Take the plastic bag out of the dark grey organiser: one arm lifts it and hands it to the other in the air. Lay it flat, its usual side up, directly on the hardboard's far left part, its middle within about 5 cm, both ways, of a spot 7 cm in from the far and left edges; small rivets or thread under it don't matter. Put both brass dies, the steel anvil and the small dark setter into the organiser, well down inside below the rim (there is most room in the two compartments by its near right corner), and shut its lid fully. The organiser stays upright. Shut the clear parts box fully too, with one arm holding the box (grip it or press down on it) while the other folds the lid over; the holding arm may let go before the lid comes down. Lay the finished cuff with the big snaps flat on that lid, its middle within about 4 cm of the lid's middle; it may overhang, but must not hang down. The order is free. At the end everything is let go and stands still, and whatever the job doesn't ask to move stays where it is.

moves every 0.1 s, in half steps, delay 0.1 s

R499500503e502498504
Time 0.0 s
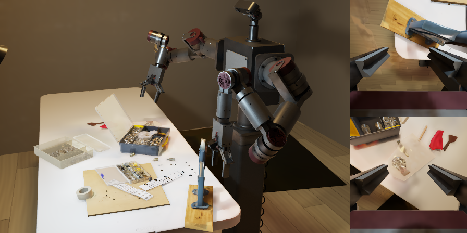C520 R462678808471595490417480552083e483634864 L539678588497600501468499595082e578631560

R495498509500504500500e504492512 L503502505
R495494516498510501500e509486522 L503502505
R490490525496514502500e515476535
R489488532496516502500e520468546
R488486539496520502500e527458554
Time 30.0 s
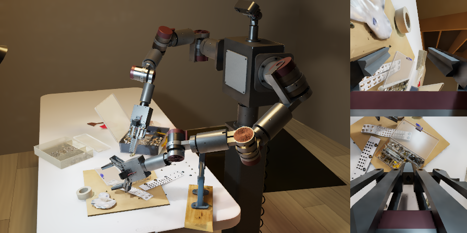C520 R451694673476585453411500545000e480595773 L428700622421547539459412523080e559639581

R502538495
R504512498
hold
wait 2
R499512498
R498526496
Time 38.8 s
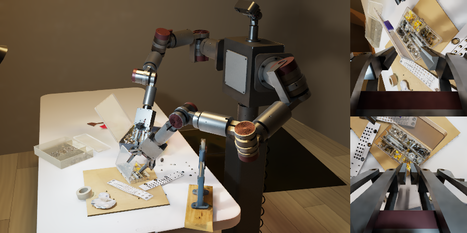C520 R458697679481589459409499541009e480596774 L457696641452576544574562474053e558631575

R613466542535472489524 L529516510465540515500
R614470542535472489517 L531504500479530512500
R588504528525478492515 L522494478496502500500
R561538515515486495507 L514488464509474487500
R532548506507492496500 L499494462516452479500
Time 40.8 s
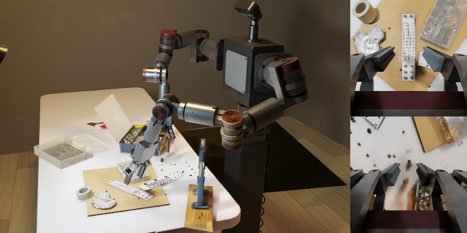C520 R485702692497599486402499517038e488599766 L456701619466591525562501578062e548624585

hold
R499512498 L496508504
R497526499 L491516509
R497538499500498500500 L483528515
R499546498 L478536520
R501538497 L485534519502498499496
R503528496 L491530513
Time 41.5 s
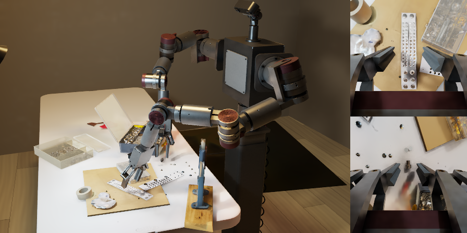C520 R484710692497599486401499517038e490603765 L452707622466591526562501578062e545625590

R504514498500498500461 L496526506
R504504500500498500461 L499520503
R500500500500500500474 L500510500500500500474
R500500500500500500489 L501504502500500500474
R500500500500500500489 L500502500500500500484
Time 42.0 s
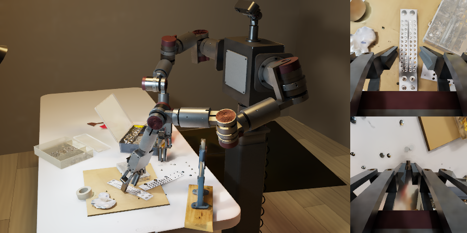C520 R484712691497599486401499517012e491606764 L451711623466590526562501579043e544627593

R500500500500500500489
hold
hold
L500500500500500500506
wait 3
R500482500 L500484500
R500464500 L500466500
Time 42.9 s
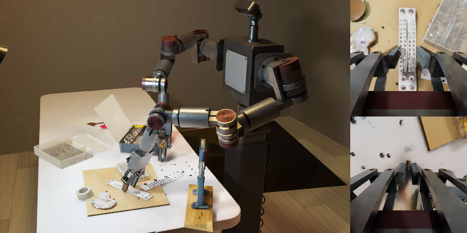C520 R484712691497599487401499516012e490604764 L451711623466591526562500579037e544626593

R498430501 L499438507
R497400504 L499416512
R492410529502502499490 L497438548498510501500
R488428553504504500490 L497468584498518501500
R483458587507504501490 L499486610501520502500
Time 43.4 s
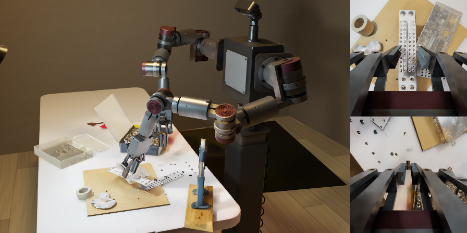C520 R485694696498599488401500517012e485593769 L451697630468591527565501576037e542621594

R483480609509504500490 L500496618501522502500
R484490622512504496490 L503504610500520500500
R483492622512506496490 L501508602500518500500
R483496618511506499490 L500530563500510500514
R484498608507506501490 L501548529
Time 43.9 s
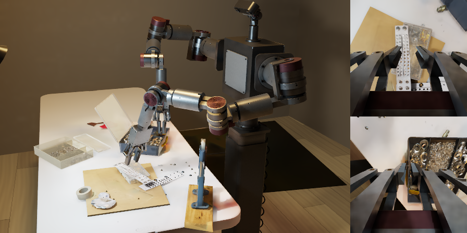C520 R483689725499600498402500520012e473584786 L451698657472591532577501564036e537620609

R487506582 L504540507500500500495
R491516563 L503528501499500498488
R495538536 L501514497499500498514
R498556514 L501502502502500499521
R500562504 L502482499500500500514
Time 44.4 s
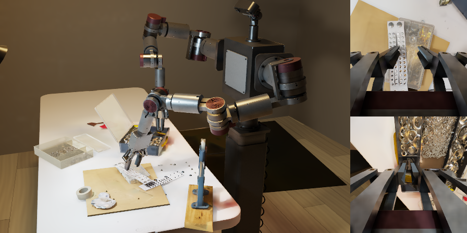C520 R481695741499600500403499523011e467583799 L451706659473591532577501563047e537621613

R502562504 L503466496
R504544503 L506432486
R503530501 L509402478
R500514500501500497514 L514410446501486502500
R501504502501500497514 L523426420501472502500
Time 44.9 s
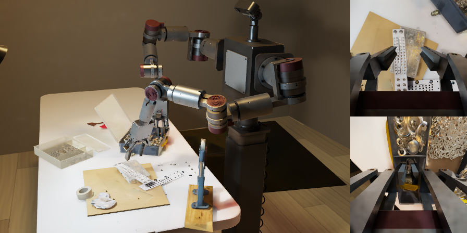C520 R481706742499600500403499523012e467589797 L454690656473591532576500565055e537617605

R501488502500500500511e504482498 L529444392498466501500
R500474500e504472498 L532452384498464501500
R499444498 L533456386498466501500
R499422498 L533456390498464501500e541504435
R485426483497502504500 L523468420498474501500e529506459
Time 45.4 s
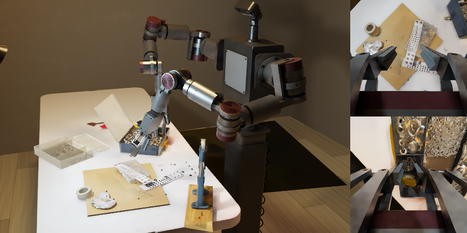C520 R481699742500600501403500523023e467585797 L462675631464591522551500586055e546616583

R474436470497504504500 L516482447498486501500
R451466442494506505500 L508492476500492500500
R433492419490508507500 L502498490
R429504415490508507507
R431506414490510507507
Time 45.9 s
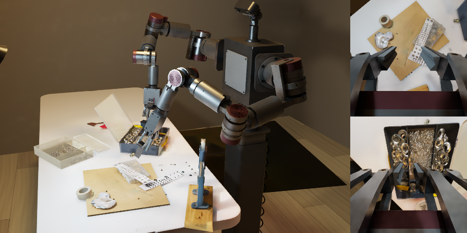C520 R469688729495600495404497527025e470581794 L465672621461591517542501591055e550616577

R431506414490510507507e526524440
R433506415492508506500e532528435
R442516424492508506500
R457532436494508505500
R479540466
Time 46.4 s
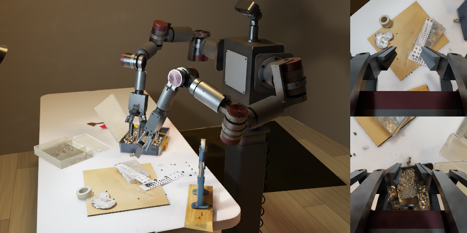C520 R450691708487598487407493536032e476589780 L465672621461591517542500591055e550616577

R503542492
R504524500
R503508501
R500500500
hold
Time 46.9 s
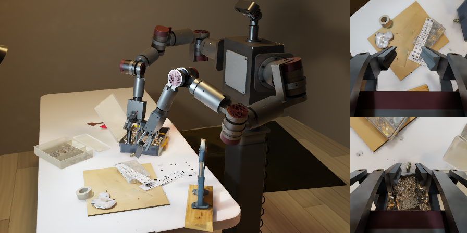C520 R449697705487598487407493537032e479595775 L465672621461591517542501591055e550617577

hold
R504506500503494505500 L495510512500506500500
R508514503504490512500 L489520523500510500500
R506532499503492510500 L482542549500520500500
R499546498503494505500 L476562568500530500500
R496554496 L472570579502532499507
R495558494 L469574582502532499507
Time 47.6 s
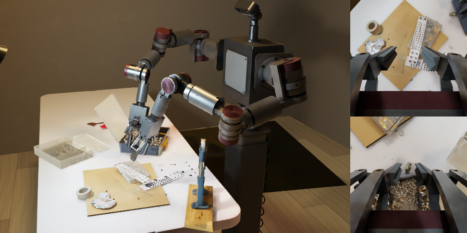C520 R448704705481597488406486531032e479597774 L460682631464590524558502581056e546619584

R497542499 L472570574502526499506
R502528504 L476564563501522497500
R500514504500500500468 L480556546500512500500
R501504502500500500468 L482550531
R500500500500500500481 L487544520
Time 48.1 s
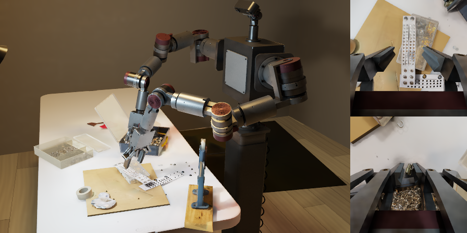C520 R448712704481597488406485531017e481603772 L453698646470590530572501569062e540623599

R500500500500500500486 L492538515
R500500500500500500486 L497528508
R500500500500500500486 L500522504
L501512502499500498469
L501504502499500498469
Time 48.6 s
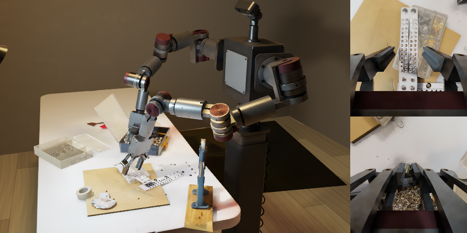C520 R448712704481597488406485531015e481603773 L452707648470591530572501569058e540625605

L501500502500500500479
L500500500500500500488
L500500500500500500488
L500500500500500500488
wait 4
R501482497 L501486502
R500464496 L499470503
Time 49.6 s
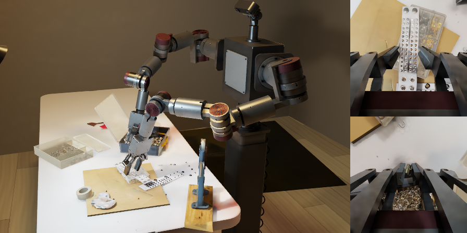C520 R448711704481597488406485530015e481601773 L452706649471591530572500569044e539624606

R496426491 L499478525500506500490
R496394488 L497488548501512502490
R508408521503500496490 L498500550500510500490
R521436552505498493490 L500508540500508500490
R529464590508496489490 L500514527
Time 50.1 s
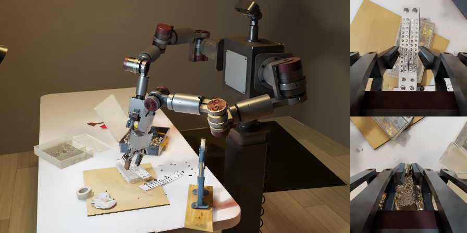C520 R451692708484598490405488529015e478590779 L452704657473591532577501564044e537622611

R537484611507494488490 L500520509
R539492624509494487490 L501512502500500500515
R539492624509496487490 L501504502500500500515
R541494618509496487490 L502482499500500500511
R537494611508496489490 L503464496
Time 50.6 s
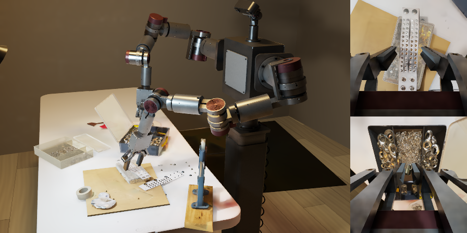C520 R462690736496600497403496523015e468581797 L452706659473591532577501563056e537622612

R530504588504500494490 L506430486
R522514567 L510402479
R512538539e495500521 L515408445500486500500
R504558516e496516496 L523422420500472500500
R503564505 L528442395498466501500
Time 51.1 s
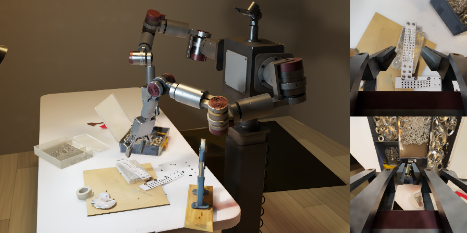C520 R469696753500600500403500523015e465579810 L456685650470591530570499572057e540617598

R504564503 L533450386499464503500
R503548501 L533454386498464501500
R503534501 L533456390498466501500
R501516502500500500514 L524466421498476501500
R501504502500500500511 L516478447498484501500
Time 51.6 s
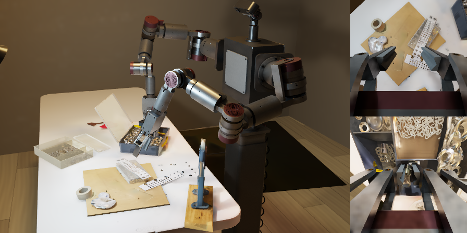C520 R469706753500600500403500523015e464584808 L464674626462591520547500588057e548617580

R501486502502500499509 L506490477500492500500
R502470499 L500498491
R499436498
R499408498
R477396498501500511506
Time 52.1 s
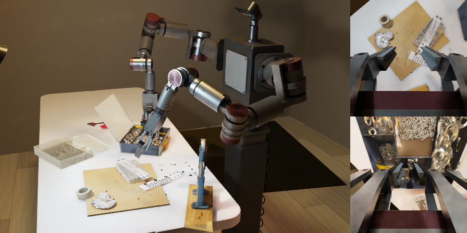C520 R469698754500600501403500523024e466579809 L465672621461591517542501591057e550616577

R455392500503500519505
R433390500505498529512
R420392502506500535509e542422486
R411398501507500537514e544428485
R411404504507498537509
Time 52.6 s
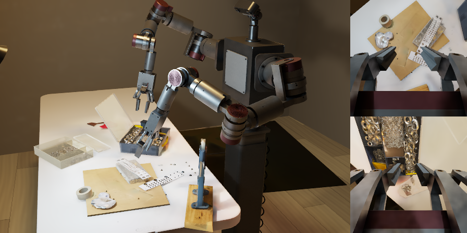C520 R454671755479598506405478522038e472563810 L465672621461591517542501591057e550616577

R401420511505498524508
R394436515502500513500
R388460522501504506500
R388478526
R418490523
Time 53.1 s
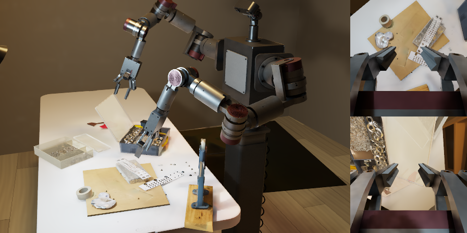C520 R423653759463592509410462519047e475558810 L465672621461591517542501591057e550616577

R450496516
R477498507
R495500503
hold
hold
